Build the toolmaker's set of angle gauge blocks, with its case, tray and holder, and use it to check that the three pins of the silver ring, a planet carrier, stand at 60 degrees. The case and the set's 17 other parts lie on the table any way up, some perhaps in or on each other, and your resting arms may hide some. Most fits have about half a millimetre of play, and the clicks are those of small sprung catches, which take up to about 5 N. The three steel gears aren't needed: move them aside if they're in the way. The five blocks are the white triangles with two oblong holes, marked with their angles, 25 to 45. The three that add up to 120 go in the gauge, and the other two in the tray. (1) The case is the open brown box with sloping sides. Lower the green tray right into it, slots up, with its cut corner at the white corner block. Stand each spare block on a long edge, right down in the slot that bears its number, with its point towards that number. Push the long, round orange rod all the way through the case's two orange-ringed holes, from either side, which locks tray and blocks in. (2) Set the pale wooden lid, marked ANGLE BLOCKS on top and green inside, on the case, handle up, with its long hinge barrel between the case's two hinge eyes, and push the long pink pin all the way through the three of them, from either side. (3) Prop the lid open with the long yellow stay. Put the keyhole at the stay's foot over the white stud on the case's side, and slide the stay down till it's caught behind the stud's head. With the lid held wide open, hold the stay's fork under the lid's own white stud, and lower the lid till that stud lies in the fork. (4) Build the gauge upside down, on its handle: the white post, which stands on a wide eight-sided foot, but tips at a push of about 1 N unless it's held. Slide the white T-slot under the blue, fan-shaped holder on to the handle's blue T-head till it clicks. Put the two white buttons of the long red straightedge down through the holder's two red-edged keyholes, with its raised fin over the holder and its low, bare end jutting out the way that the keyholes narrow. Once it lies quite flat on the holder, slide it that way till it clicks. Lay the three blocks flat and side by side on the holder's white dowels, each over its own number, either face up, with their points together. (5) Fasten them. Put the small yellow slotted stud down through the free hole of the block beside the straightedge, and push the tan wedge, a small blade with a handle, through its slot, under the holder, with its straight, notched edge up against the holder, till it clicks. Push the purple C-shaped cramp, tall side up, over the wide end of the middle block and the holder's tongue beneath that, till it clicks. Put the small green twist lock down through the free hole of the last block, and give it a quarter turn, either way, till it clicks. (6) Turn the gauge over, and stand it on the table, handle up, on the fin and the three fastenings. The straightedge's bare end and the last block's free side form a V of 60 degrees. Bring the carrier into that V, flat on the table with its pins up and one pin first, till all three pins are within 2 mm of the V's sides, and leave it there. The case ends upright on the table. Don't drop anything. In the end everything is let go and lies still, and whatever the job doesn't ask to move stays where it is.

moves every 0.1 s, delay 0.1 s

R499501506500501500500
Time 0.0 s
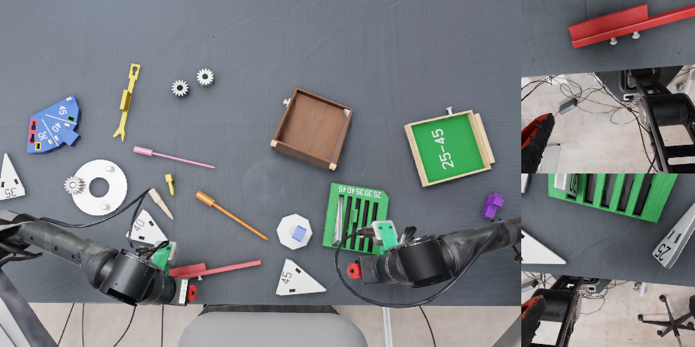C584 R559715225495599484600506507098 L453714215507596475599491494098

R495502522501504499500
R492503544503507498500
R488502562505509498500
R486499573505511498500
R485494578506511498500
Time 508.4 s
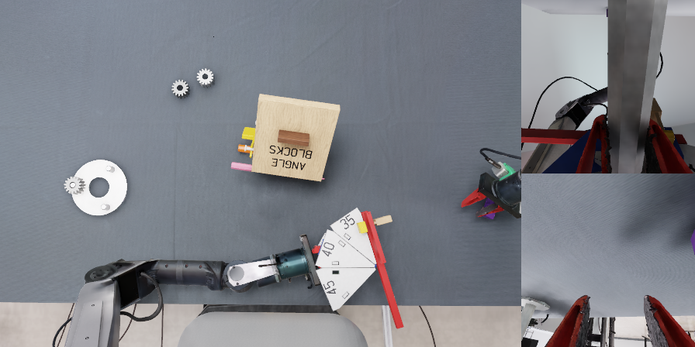C584 R625735258468588466585511449035 L546725237597500526474500597024

R541497511506492487500
R530497508504494490500
R518498505502497494500
R507499503501498498500
R502500502
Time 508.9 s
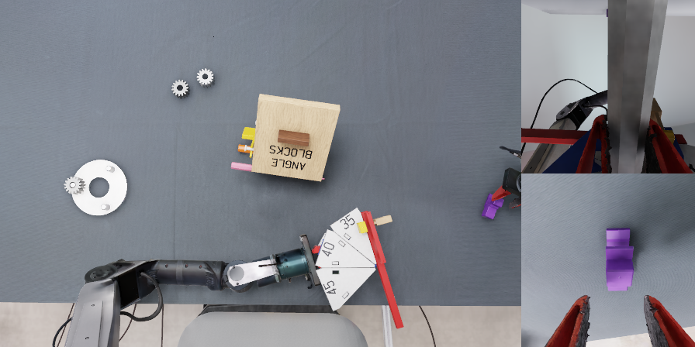C584 R638734261484594469591501457035 L546725237597500526474500597024

hold
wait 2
R499504498
R498507496
R497509495
R497510495
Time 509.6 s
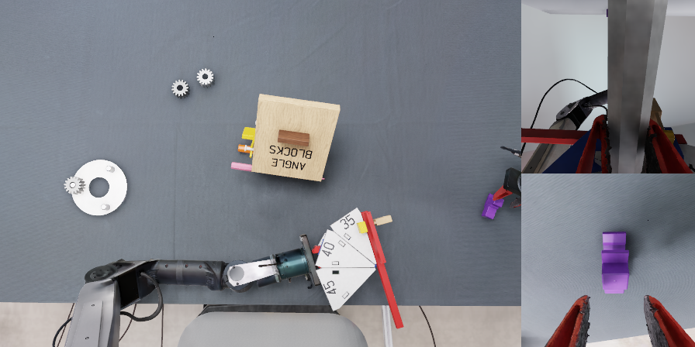C584 R639735261485594469591501458035 L546725237597500526474500597024

R497509495
R497509495
R496508495
R497507495499499500500
R497506496
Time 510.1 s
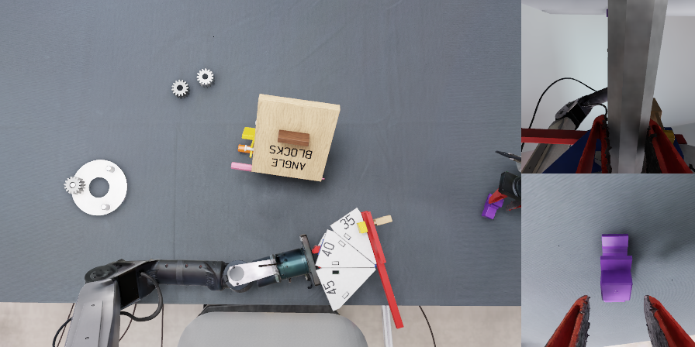C584 R638738259485594469591500458035 L546725237597500526474500597024

R497506497
R497506497
R497506498
R498505498
R498505498
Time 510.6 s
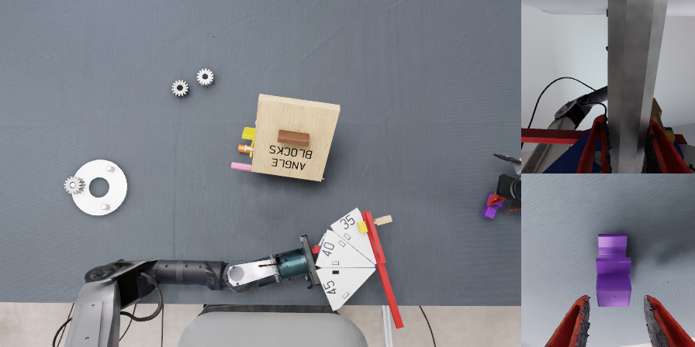C584 R638740258485594468591500458035 L546725237597500526474500597024

R498505499
R498505499
R497505499
R497504499
R498504499
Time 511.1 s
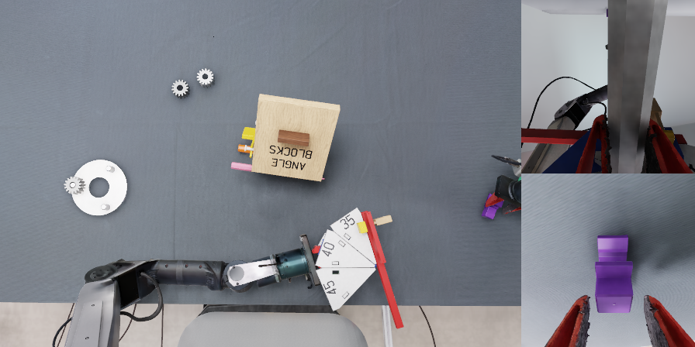C584 R638741258485594468591500458035 L546725237597500526474500597024

R498504499
R497505499
R497505499
R497505499
R497505499
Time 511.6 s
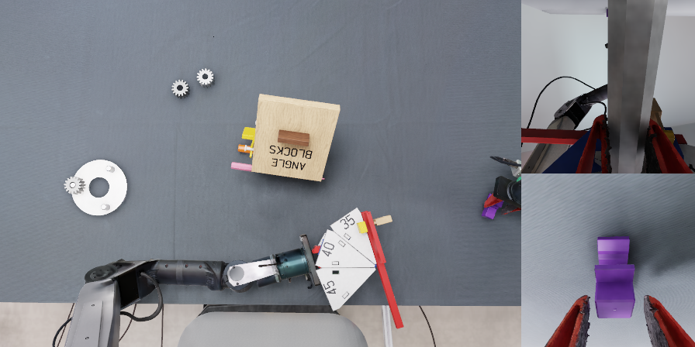C584 R638742258485594468591500458035 L546725237597500526474500597024

R497505499
R497504499
R498503500
R498502500
R498502500
R499502500
R499502500
hold
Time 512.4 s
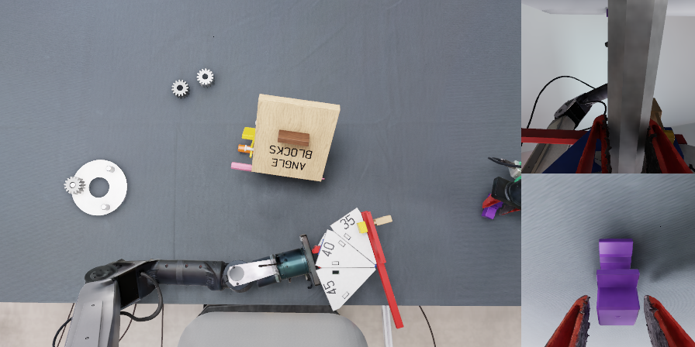C584 R637743257485594468591500459035 L546725237597500526474500597024

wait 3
R500501499
R499503499
R499504498
R499504498
R499504498
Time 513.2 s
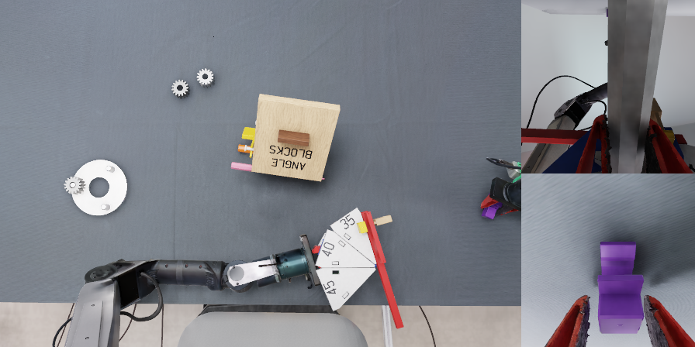C584 R637745257485594468591500459035 L546725237597500526474500597024

R499504498
R499504499
R499504499
R499502499500500499465
R500501499500500499465
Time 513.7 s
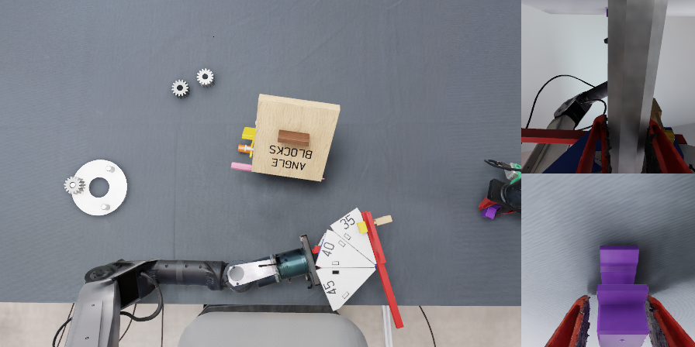C584 R637746257486594468591500459022 L546725237597500526474500597024

R500500500500500500479
R500500499500500500481
R499500499500500500481
R500500500500500500481
R499497499
R499493499
R499488500
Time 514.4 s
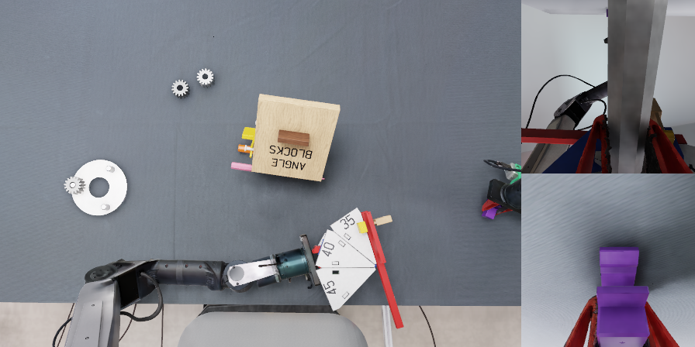C584 R636746256486594468591500459020 L546725237597500526474500597024

R501484500
R502482501
R502481501
R501481501
R501481501
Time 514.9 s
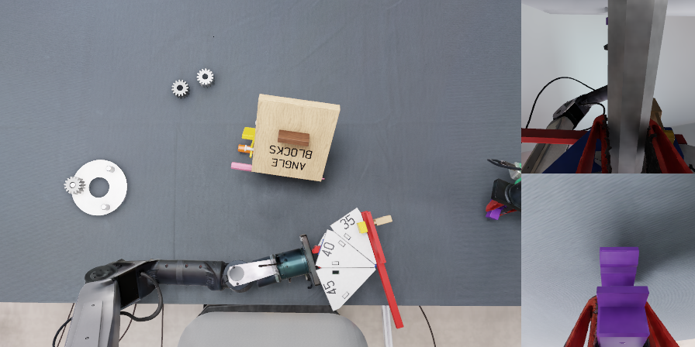C584 R636740256487594468591499459020 L546725237597500526474500597024

R501487501
R501493501
R500497501
R499498500
R499498500
R500498500
hold
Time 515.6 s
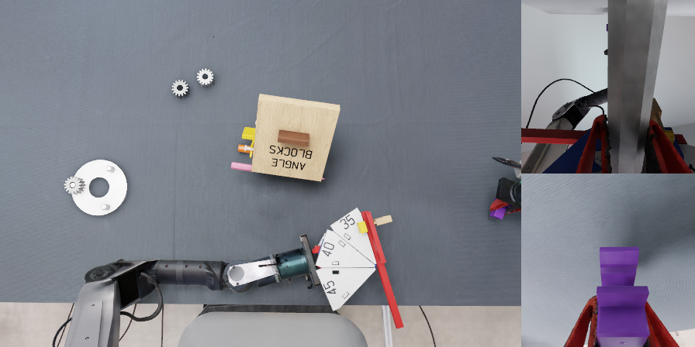C584 R636737256486594469591500459020 L546725237597500526474500597024

hold
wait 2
R498500501500499501490
R494499504501496502490
R488498509503491503490
R480497513504486505490
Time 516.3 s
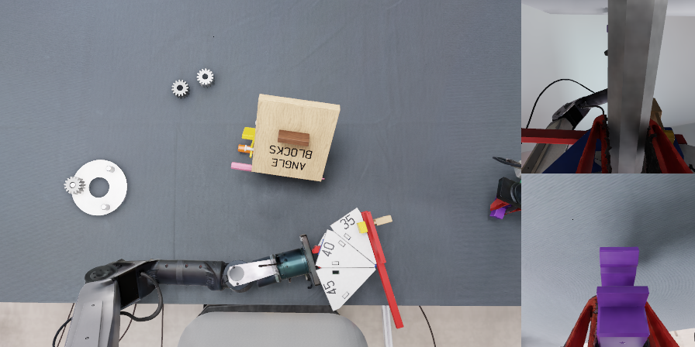C584 R635736257486594469593502463020 L546725237597500526474500597024

R473496518505482506490
R466494522507478507490
R460492525508474508490
R455489526509471509490
R450487527510467509490
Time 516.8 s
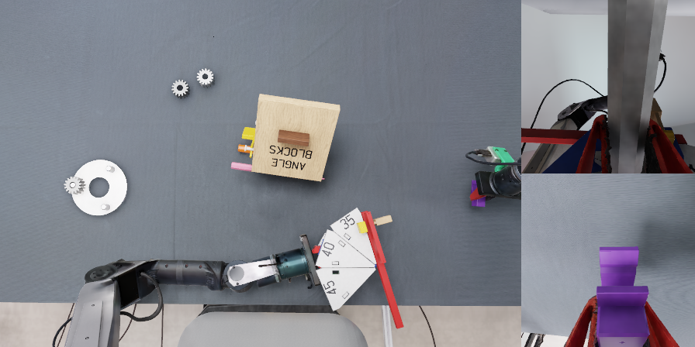C584 R622733264485595472599515497020 L546725237597500526474500597024

R446484527511464509490
R443481526512462510490
R440478525513460510490
R438475523513458509490
R435473520514456509490
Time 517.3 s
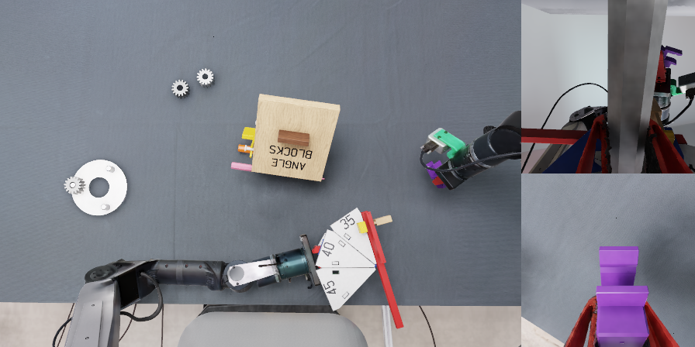C584 R594723276484597481571524566020 L546725237597500526474500597024

R434471516515454509490
R435469511515453508490
R437468507516452507490
R437467502516451506490
R439467498516451505490
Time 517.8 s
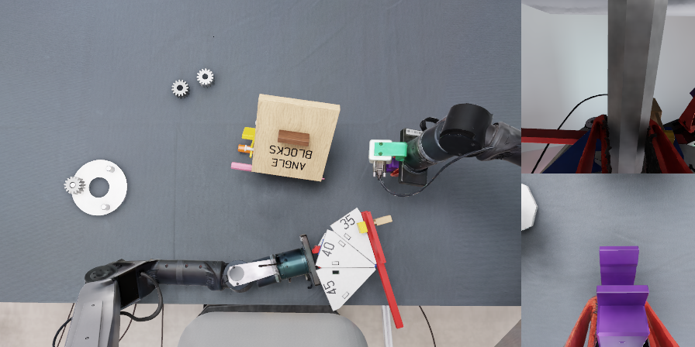C584 R565710279483598491494508600020 L546725237597500526474500597024

R442467494517451504490
R445468489517452503490
R449470485516452502490
R453472483516453501490
R457474480515455500490
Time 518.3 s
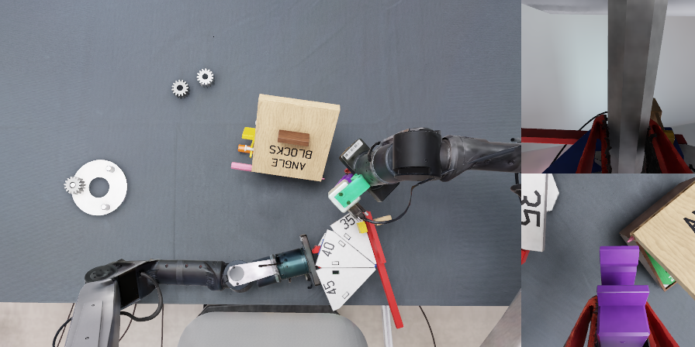C584 R542696273481598503422483560020 L546725237597500526474500597024

R461476478515456499490
R465479477515458498490
R470481476514460498490
R474484476513462497490
R478486477512465497490
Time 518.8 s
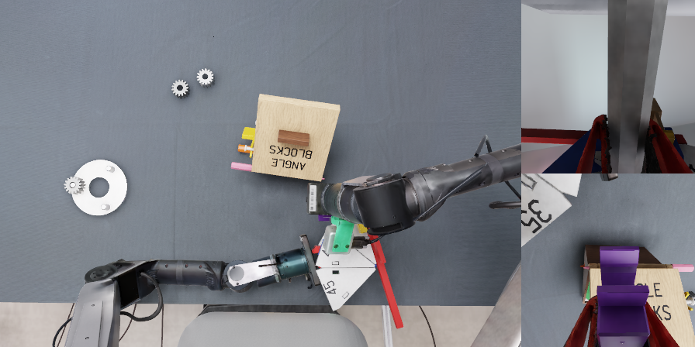C584 R527686262480597511402481489020 L546725237597500526474500597024

R481488478510468497490
R485490481509471497490
R488493483508475498490
R490495485507479498490
R492496487506483498490
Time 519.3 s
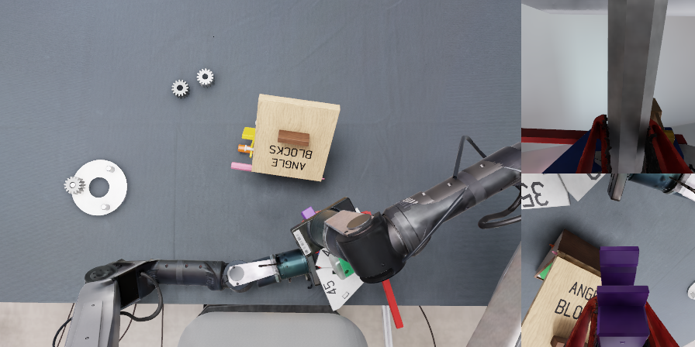C584 R522683253479597516418491444020 L546725237597500526474500597024

R493497491505488499490
R495498495503492499490
R497499498501496500490
R497499499
R498499499
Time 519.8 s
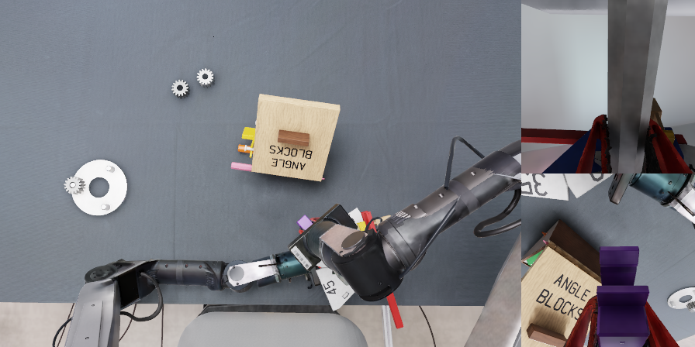C584 R520682250479596517424495435020 L546725237597500526474500597024

R498500499
R498500499
hold
R498504499500497500490
R497515500501491500490
R496530499502485501490
R496544493501481501490
R496552487500480501490
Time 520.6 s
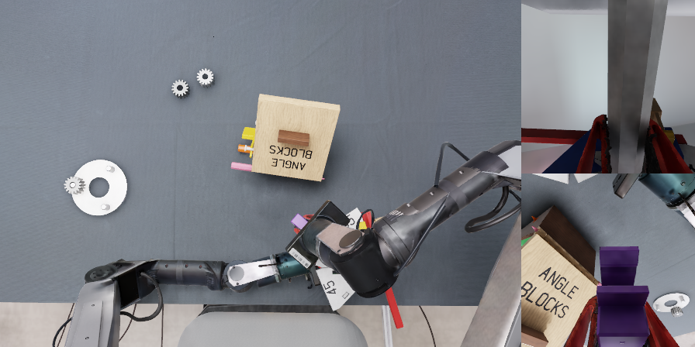C584 R517690251473595518441499419020 L546725237597500526474500597024

R497553482499481501490
R499550479498483501490
R501542479498487501490
R502529484498493501490
R503515490
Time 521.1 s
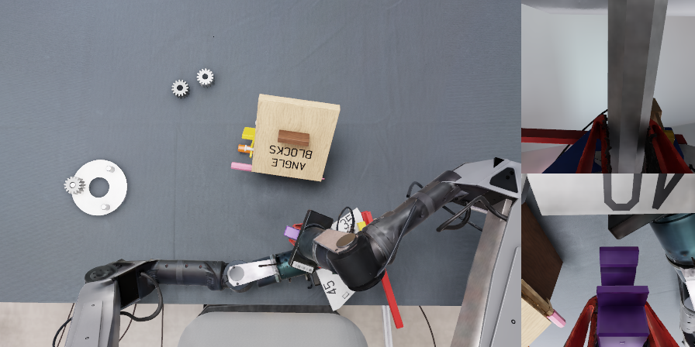C584 R516709244467594512467500406020 L546725237597500526474500597024

R503505497
R502501500
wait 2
R502501500
R503501500
R504500500
R504500500
